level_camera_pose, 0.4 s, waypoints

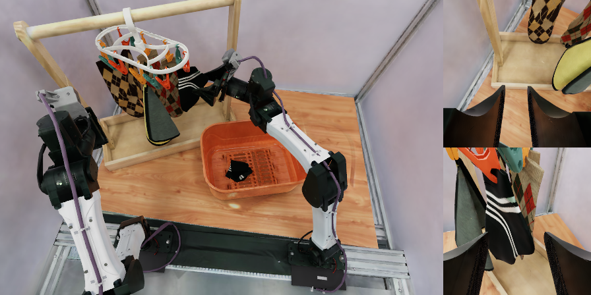R -53 583 558, -93 -12 36, 36 0 93, 67. L -340 571 373, -29 40 87, 94 -4 33, 28. Camera 944, 2 87 49, 100 -2 0
R487646389407488536536500593067 L415643343471540587594496533028

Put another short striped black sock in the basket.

R485645390408488537538502593014 L415642345474536590596499528027
